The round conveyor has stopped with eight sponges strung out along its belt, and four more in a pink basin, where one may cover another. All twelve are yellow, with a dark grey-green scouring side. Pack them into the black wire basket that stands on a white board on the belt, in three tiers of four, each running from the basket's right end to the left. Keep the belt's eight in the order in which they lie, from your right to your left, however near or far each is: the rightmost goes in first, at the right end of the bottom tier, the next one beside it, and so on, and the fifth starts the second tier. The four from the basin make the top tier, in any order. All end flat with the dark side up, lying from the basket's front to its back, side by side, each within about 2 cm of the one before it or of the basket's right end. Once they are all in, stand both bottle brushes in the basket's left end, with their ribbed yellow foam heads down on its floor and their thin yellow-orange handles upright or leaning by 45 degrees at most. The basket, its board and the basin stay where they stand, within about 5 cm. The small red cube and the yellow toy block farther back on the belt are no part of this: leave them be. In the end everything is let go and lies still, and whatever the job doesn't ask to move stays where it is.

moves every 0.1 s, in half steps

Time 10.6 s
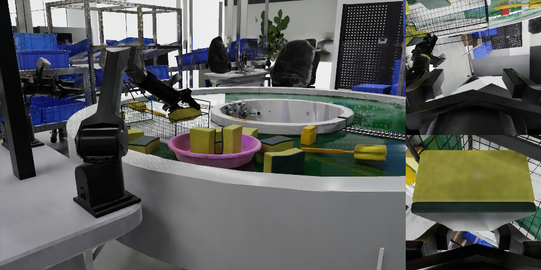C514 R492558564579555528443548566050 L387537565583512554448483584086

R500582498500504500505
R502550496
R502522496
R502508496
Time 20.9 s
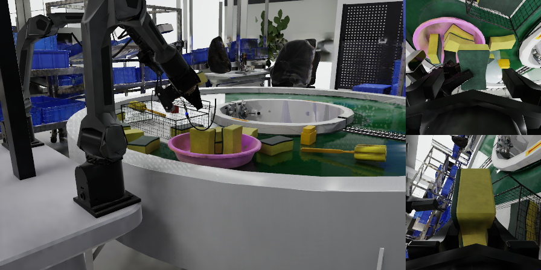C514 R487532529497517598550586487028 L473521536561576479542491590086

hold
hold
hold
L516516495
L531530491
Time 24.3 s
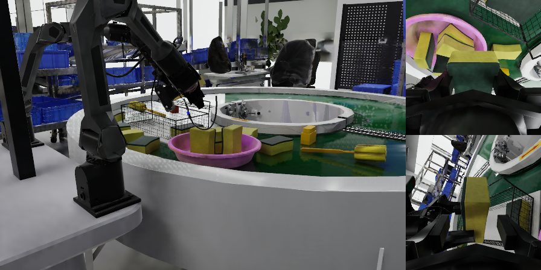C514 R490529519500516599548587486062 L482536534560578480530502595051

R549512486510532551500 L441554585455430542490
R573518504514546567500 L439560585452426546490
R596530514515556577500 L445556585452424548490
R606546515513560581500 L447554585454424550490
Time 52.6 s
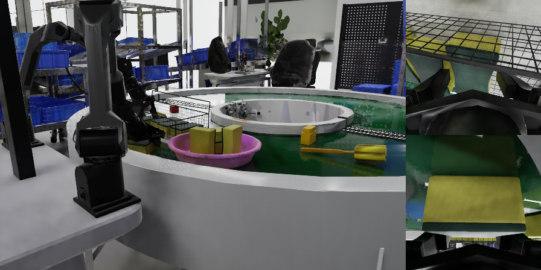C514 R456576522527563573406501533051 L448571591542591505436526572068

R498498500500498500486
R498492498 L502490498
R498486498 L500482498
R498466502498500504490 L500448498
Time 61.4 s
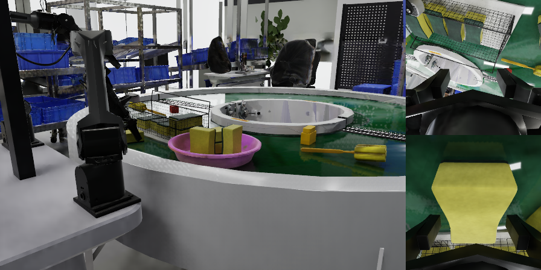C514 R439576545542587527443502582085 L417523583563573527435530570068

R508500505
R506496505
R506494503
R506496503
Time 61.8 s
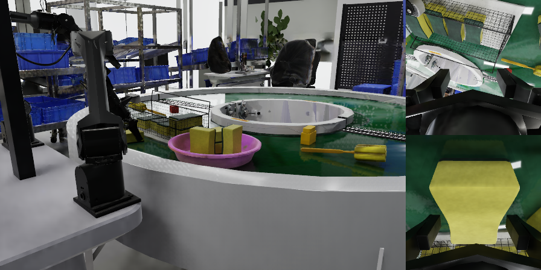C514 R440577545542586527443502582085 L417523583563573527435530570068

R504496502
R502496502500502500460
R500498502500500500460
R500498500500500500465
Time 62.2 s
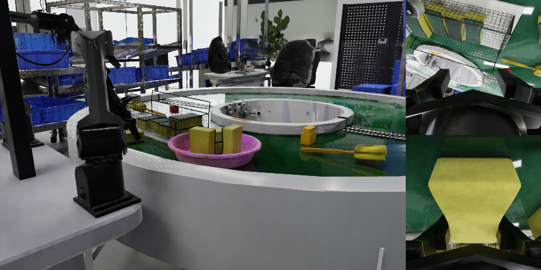C514 R440576545542586528443501582051 L417523583563573527435530570068

R500498500500500500484
R500498500500500500487
R500498500500500500487
R500498500500500500487
R498490500 L509498487486498497516
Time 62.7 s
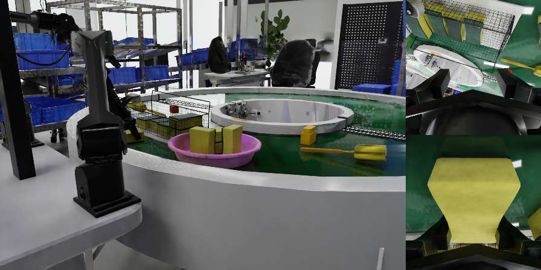C514 R440576545542586528443501582050 L417523583563573527435530570072

R498480500 L516496475471494492516
R499472490500496500490 L533490443441488485509
R498466478498490502490 L547486416414484479500
R516472456501486510490 L554480399396482477500
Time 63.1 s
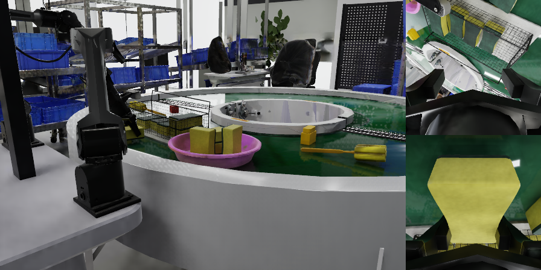C514 R441572544542586529441501581050 L422521576568573511434554552084

R535484437502482518490 L557474389388482477500
R569474434514496529490 L556468385384482480500
R591456440523508538490 L556464385384484480500
R604430453536530547490 L554458385382486484500
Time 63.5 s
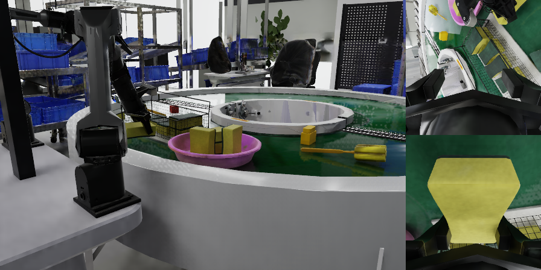C514 R455566532529589534443487581050 L432516561577561482438579502084

R607412465543546553490 L554454383380486484500
R587404483547558562490 L547456386383490490500
R566400496548562568490 L541456390387492492500
R524402518547556578490 L529462413411496495500
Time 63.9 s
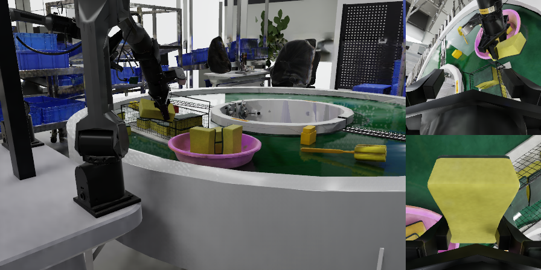C514 R471550527515587546482456588050 L440510547584540463446570454084

R495402533545550584490 L518468432431500496500
R458394552544538593490 L506476451456504498500
R435386564544530597490 L499484462470506499500
R422378569544520595490 L493488466480508498500
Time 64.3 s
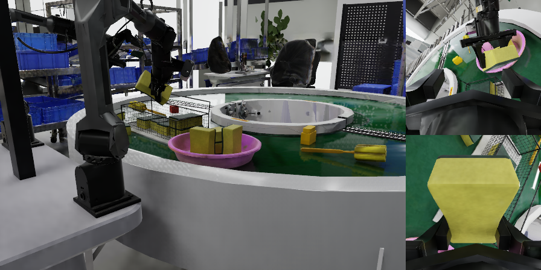C514 R467536530491580560520443580050 L443508544585533460448562441084

R418372569544512593490 L493490468482510498500
R435392558536508573490 L491488467484512497500
R454412546531504556490 L491488467484512497500
R475446534519504535490 L492490473486510497500
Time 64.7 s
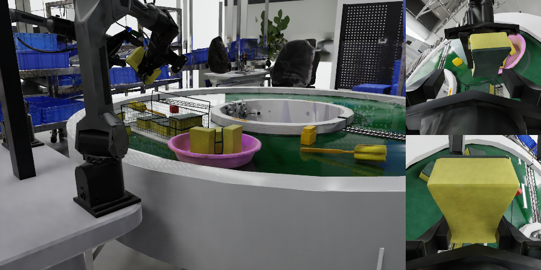C514 R456520537467560572545443568050 L443507542586531459449560438084

R486466527514504523490 L492494477490508499500
R492478523509506517490 L495496484496506498500
R494482521509506517490 L497496490
R494484523509506517490 L498496496
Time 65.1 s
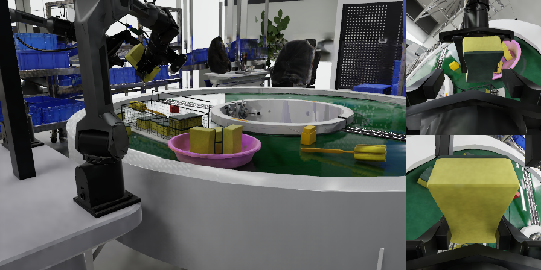C514 R456519538465558573547443567050 L443507540585530455447558438084

R494484521509506517490
R496486518507504513490
R499490516505504512490
R499494512503504508490
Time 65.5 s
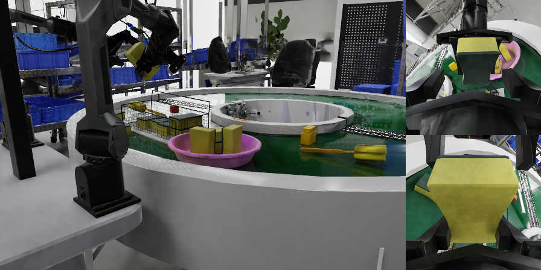C514 R455518539463555575551444565050 L442507540584529455447558438084

R501492508502502506490
R500492504
R498496500
hold
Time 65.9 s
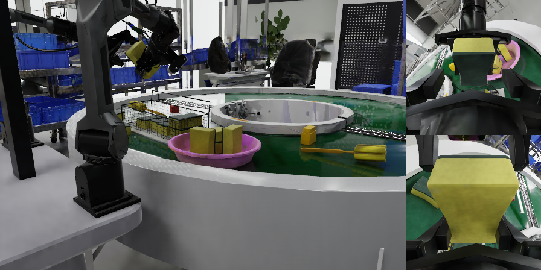C514 R455517540463553576552444564050 L442507540584529455447558438084

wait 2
L512504495
L521506488
L539510481
L552516479500498502500
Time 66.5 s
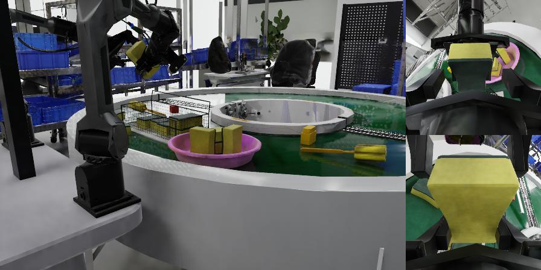C514 R455517540463553576552444564050 L445507537584529454446558439084

L551514488
L540510493
L524506500
L514502503
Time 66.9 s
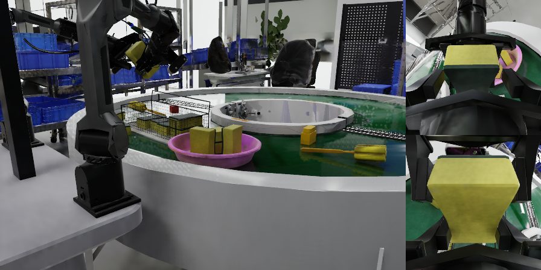C514 R455517540463553576552444564050 L450509535584530454446557438084

L510500503
L508500503
L508500503
L506500503
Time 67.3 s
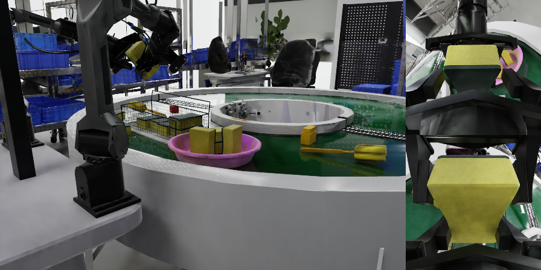C514 R455517540463553576552444564050 L450509535584530454446557438084

L504500504504500500460
L502500502502500500460
L502500502502500500465
L500500502502500500484
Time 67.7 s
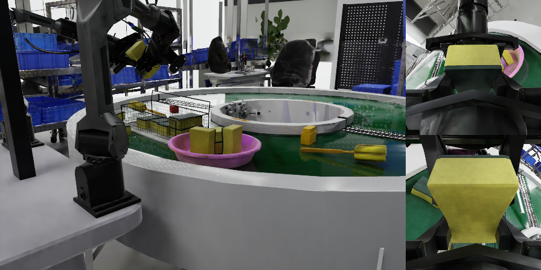C514 R456517540463553576552444564050 L451509535584530454446557438050

L500500502502500500487
L500500502502500500487
L500500502502500500487
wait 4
R498500500500500498536
R498500500500500498536
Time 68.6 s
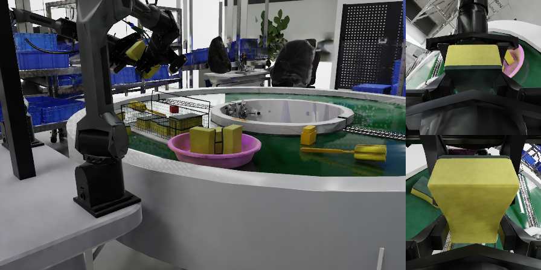C514 R455517540463553576552444564069 L451509535584530455446558439050

R501496492500500500526
R509490485500500500506
R524474452500502500500 L504512506510502503490
R537458421500506500500 L509526515522504504490
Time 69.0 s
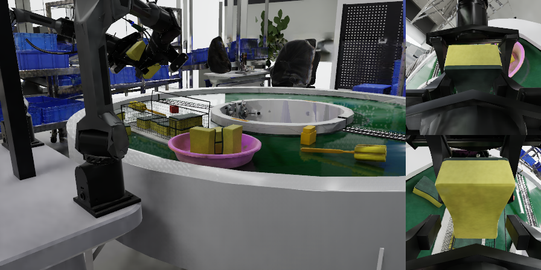C514 R457514536463553577552444564085 L452510535583532455445560442050

R538468382500518500500 L523552536553508508490
R530484361502528500500 L535572555577512512490
R528502353504536500500 L542584569594516514490
R530508357506542498500 L542590575600520514490
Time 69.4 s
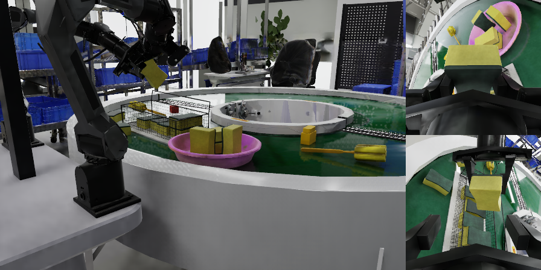C514 R461510513475551582559440555085 L457522543576554464437573474050

R529514371508544495500 L542586575600526514490
R528516385509544493500 L544580575601532511490
R527520419506534498500 L547568576601536511490
R526522450502526500500 L549560578603538511490
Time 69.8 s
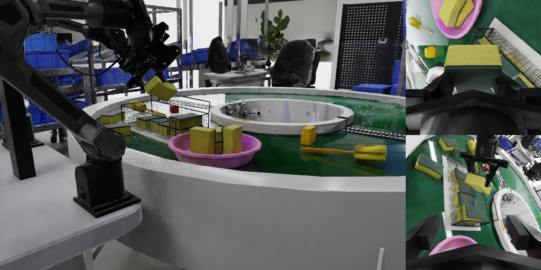C514 R463509493496546589564433537085 L463538554563576482429565525050

R522520480498516504500 L546546574599538508490
R520518496499510506500 L546534570593538506490
R520516504497508506500 L539516557572530500490
R521516506497506508500 L534500543556522495490
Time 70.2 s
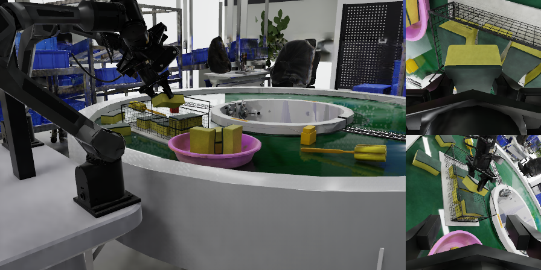C514 R463510491499545589564432535085 L467549563552585501432541561050

R521514508497506508500 L525482530535512489490
R521514508497506508500 L522468520525508486490
R517512507497504506500 L519460516519506484490
R514508505498504504500 L517460515517504485490
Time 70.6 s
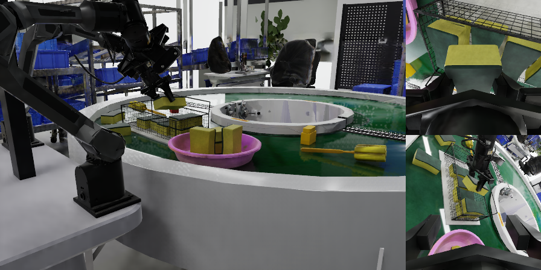C514 R464511491499546589566433535085 L468551564552586504434536566050

R510506505 L517460513517504485490
R506502503 L515462513515504485490
L513466511513502487490
L509472507509500489490
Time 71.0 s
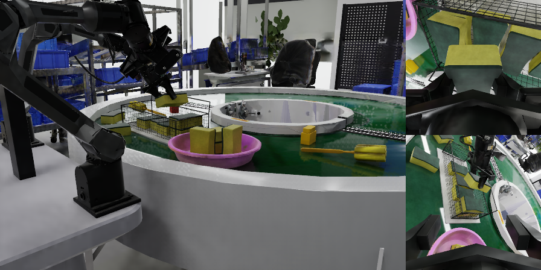C514 R465511491500546589567434534085 L469549565555583507436536568050

L504480504505500494490
L502490502
hold
hold
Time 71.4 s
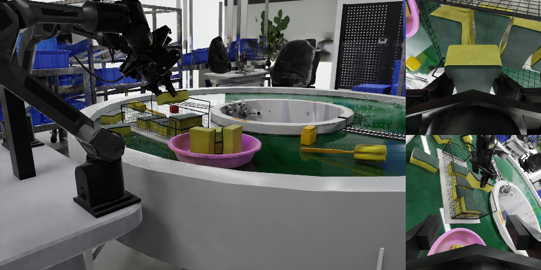C514 R465511491500546589567434534085 L470546566557582509438536570050

hold
L500522500
L500542500
L498574500500500498490
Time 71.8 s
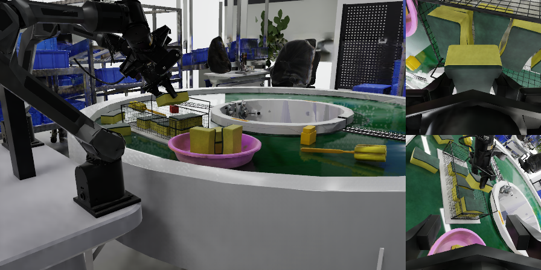C514 R465511492500546589567434534085 L470549566558581510438536569050

L498598500500500498490
L500590500500500498505
L500570498
L502538498
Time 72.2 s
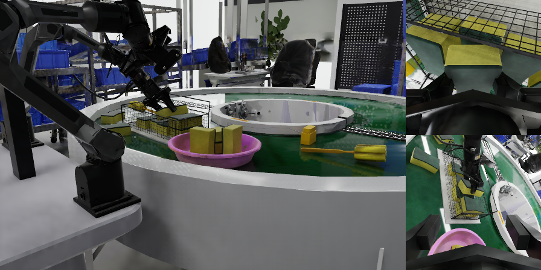C514 R465511492500546589567434534085 L470561566559580510438537569050

L502520498
L500514498
L498514498
L498514496498500502519
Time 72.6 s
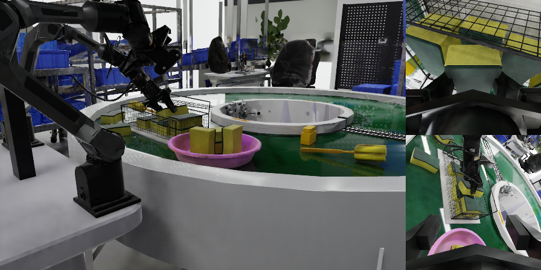C514 R465511492500546589567434534085 L470561566560579510439537570053

L498514496498500502519
L498512498498500502512
L498508498
L500504500
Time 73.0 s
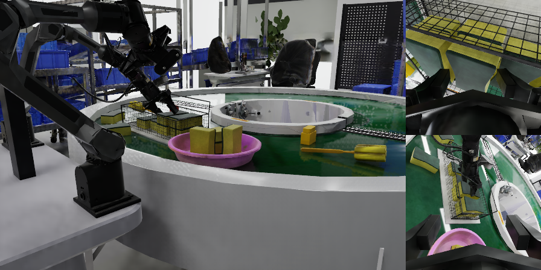C514 R465511492500546589567434534085 L470562566559580510438537569068

hold
hold
L500490500
L500480500
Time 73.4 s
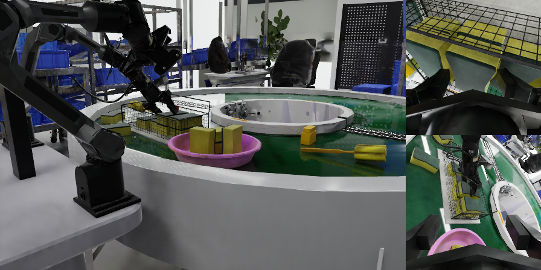C514 R465511492500546589567434534085 L470563566559580510438537569068

L498446500
L498410500
L464414501506504503500
L428434504513506509500
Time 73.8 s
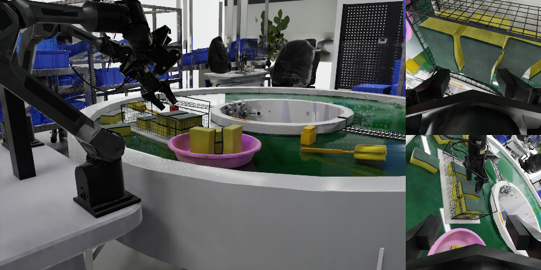C514 R465511492500546589567434534085 L468552565559580510439537570068

L378480504520512520516
L344516503525514530516
L328550503523518538509
L324566503522518542500
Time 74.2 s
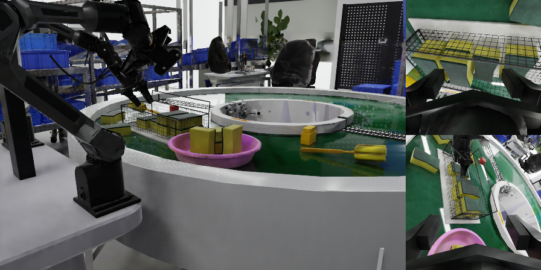C514 R465511492500546589567434534085 L444553564549586514442521579084

L336580502518520545500
L344590501516518547500
L384580502511514539500
L418568503507508532500
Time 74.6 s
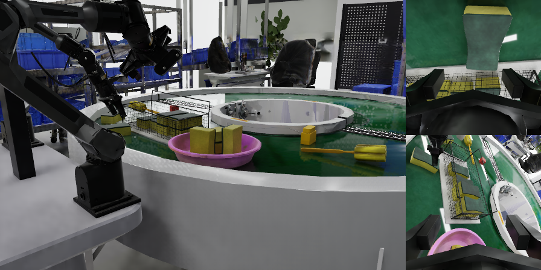C514 R465511492500546589567434534085 L422563564535592517447504585084

L452544504504504522500
L472530504501502514500
L482520506501502512500
L484518505501500510500
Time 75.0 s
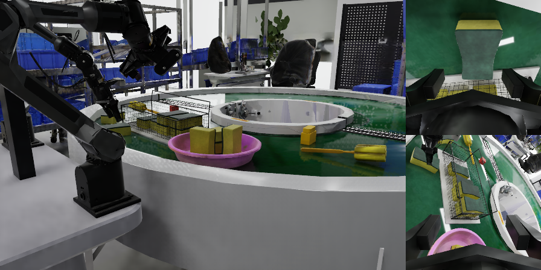C514 R465511492500546589567434534085 L420565564532593517448502586084

L484518505501500510500
L484518505501500510500
L486516503501500510500
L488514503499500508500
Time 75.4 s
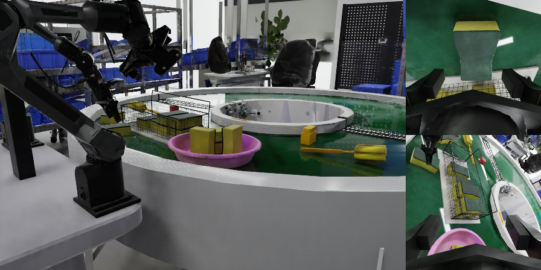C514 R465511492500546589567434534085 L419566564531593518449500586084

L490512501499498508500
L492508501
L496504498
hold
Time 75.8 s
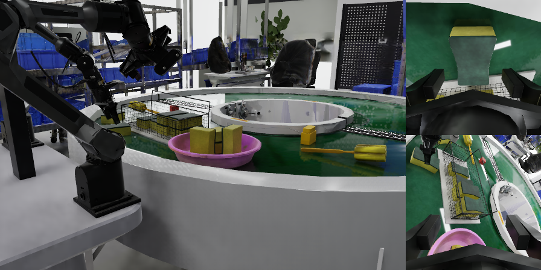C514 R465511492500546589567434534085 L418567564528594518448499586084

hold
hold
hold
L504510500
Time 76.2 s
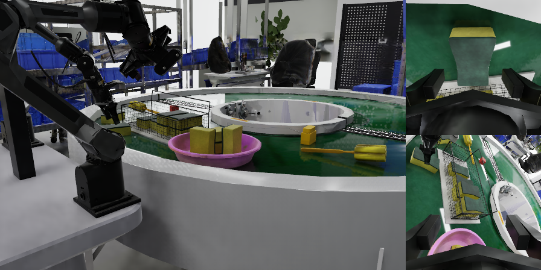C514 R465511492500546589567434534085 L417568564527595517448499585084

L506522501
L508540503
L512552503
L510546503
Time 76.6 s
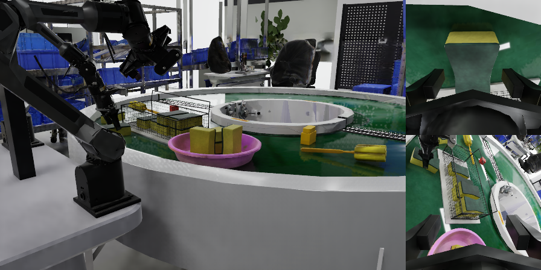C514 R465511492500546589567434534085 L418574565526595517448499585084

L508532501
L506516501
L504506500
hold
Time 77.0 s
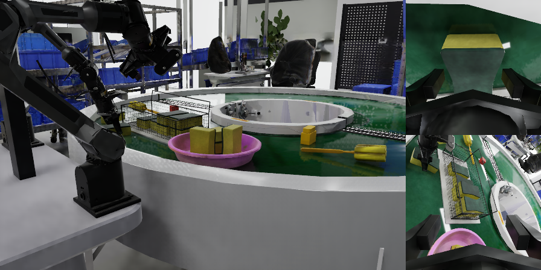C514 R465511492500546589567434534085 L419577565526595518448499585084

hold
hold
hold
L500500500500502498460
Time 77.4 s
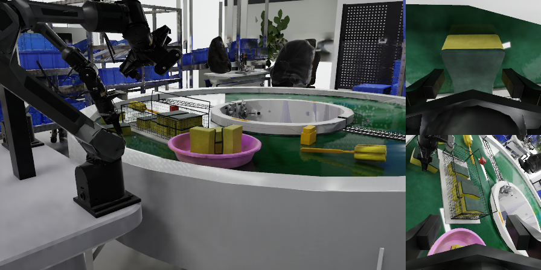C514 R465511492500546589567434534085 L419577565527595518448499585084

L502500500500502498460
L500498500500502498465
L500498500500502498484
L500498500500500500485
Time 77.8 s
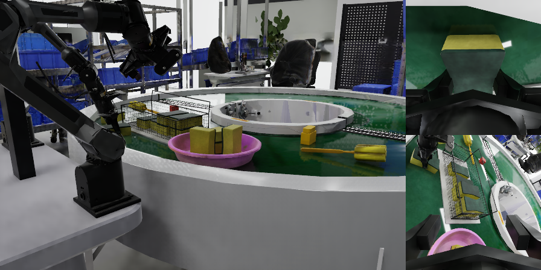C514 R465511492500546589567434534085 L419577565528595518449499586051

L500498500500500500485
L500498500498498500485
L500488502
L500480500
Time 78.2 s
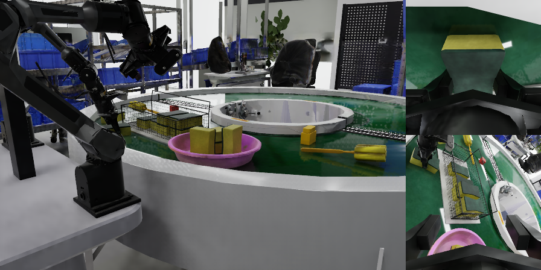C514 R465511492500546589567434534085 L419577565527595517449499586051

L511438493500500496490
L527398488499498490490
L543366486493492489490
L551354484487488489490
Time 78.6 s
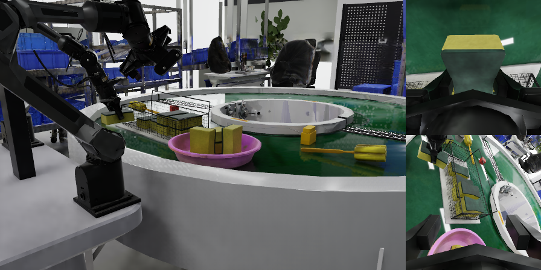C514 R465511492500546589567434534085 L424561564532593516446504584051

L562378503479482492490
L572406522473480494490
L599444550469482493490
L618468568467484489490
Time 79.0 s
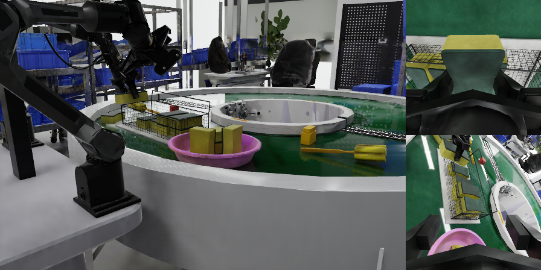C514 R465511492500546589567434534085 L435547568535593509438516577051

L627482572472490482490
L626484566478494476490
L598484546486498477490
L570482526490502481490
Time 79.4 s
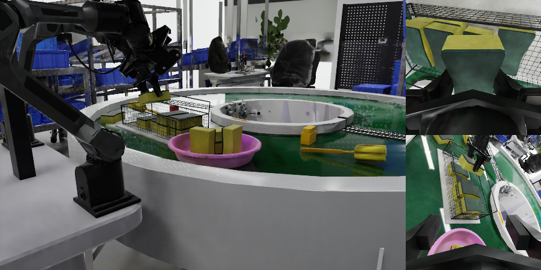C514 R465511492500546589567434534085 L456549581542591498436531570051

L541478509495502486490
L522472500497500488490
L512470497499500490490
L510468495499500490490
